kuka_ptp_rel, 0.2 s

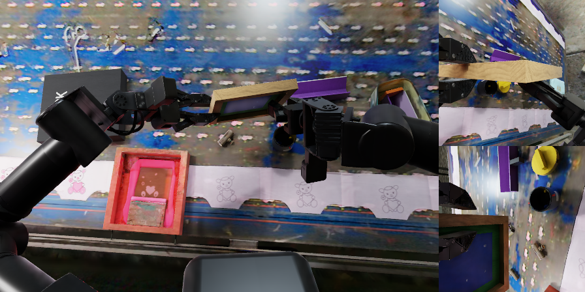R joints -98 -55 98 -122 46 -19 56, 490 -87 265, 59 26 -77, -23 96 15, 37. L joints -53 63 -48 -121 46 39 -39, 467 86 280, 26 -75 -61, -97 -21 -15, 24. Camera 153 -3 1015, 28 9 -95, 4 -100 -8

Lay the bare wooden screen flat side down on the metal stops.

R: PTP_REL {A1 0.43, A2 0.62, A3 0.24, A4 0.83, A5 0.55, A6 0.16, A7 -0.43}
R: GRIP(37.9)
L: GRIP(0.0)
